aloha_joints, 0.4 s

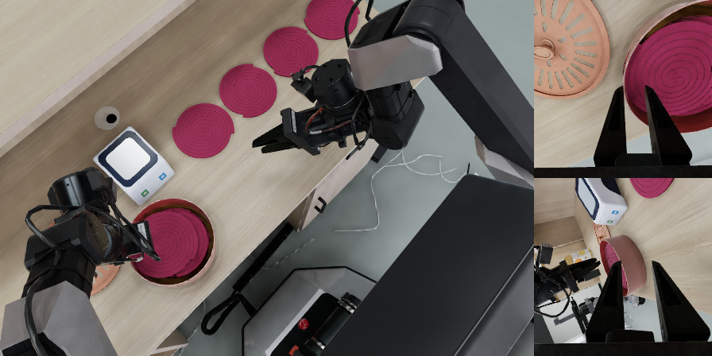R joints 13 131 -24 -84 28 67, 380 -168 104, 60 62 -50, -37 -34 -86, 26. L joints -25 140 -112 40 5 10, 438 118 82, 13 -8 -99, -56 -83 0, 17. Camera 171 62 856, 21 -24 -95, -75 -66 0
[-0.436, 2.441, -1.951, 0.696, 0.088, 0.181, 0.16, 0.229, 2.283, -0.426, -1.464, 0.487, 1.177, 0.24]

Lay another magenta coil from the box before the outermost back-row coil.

[-0.406, 2.471, -1.964, 0.691, 0.075, 0.205, 0.16, 0.396, 2.341, -0.484, -1.510, 0.417, 1.200, 0.24]
